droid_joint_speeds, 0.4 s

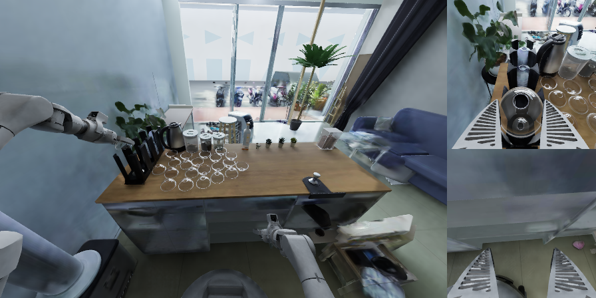R joints -68 1 0 -102 0 -54 -1, 436 -232 -193, 50 -1 -87, -2 -100 0, 119. L joints 9 74 19 -76 -64 64 -11, 674 599 275, 70 5 -71, 7 -100 0, 86. Base. Camera 50 23 657, 84 1 -55, 2 -100 1

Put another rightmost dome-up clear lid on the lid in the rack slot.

[0.00, 0.00, 0.00, 0.00, 0.00, 0.00, 0.00, 0.01, 0.25, -0.04, 0.04, 0.07, 0.04, -0.32, -0.07, 0.29, 0.000, 0.000, 0.000]
